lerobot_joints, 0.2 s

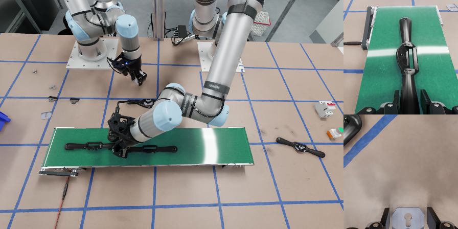R joints 118 -93 148 -146 -91 -289, 208 -111 16, 0 0 -100, -68 -73 0, 50. L joints -110 -129 -90 -32 51 62, 581 -164 88, 0 -67 -74, -100 0 1, 31. Camera 808 13 706, -50 7 -86, 3 100 6
{"right_j1.pos": 118.3, "right_j2.pos": -92.8, "right_j3.pos": 148.0, "right_j4.pos": -146.1, "right_j5.pos": -90.6, "right_j6.pos": -289.2, "right_grip.pos": 57, "left_j1.pos": -109.8, "left_j2.pos": -129.0, "left_j3.pos": -90.0, "left_j4.pos": -31.7, "left_j5.pos": 51.3, "left_j6.pos": 62.2, "left_grip.pos": 35}

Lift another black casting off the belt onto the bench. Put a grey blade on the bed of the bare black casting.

{"right_j1.pos": 118.3, "right_j2.pos": -91.9, "right_j3.pos": 148.3, "right_j4.pos": -147.3, "right_j5.pos": -90.6, "right_j6.pos": -289.2, "right_grip.pos": 57, "left_j1.pos": -109.8, "left_j2.pos": -128.9, "left_j3.pos": -90.0, "left_j4.pos": -31.7, "left_j5.pos": 51.3, "left_j6.pos": 62.2, "left_grip.pos": 36}
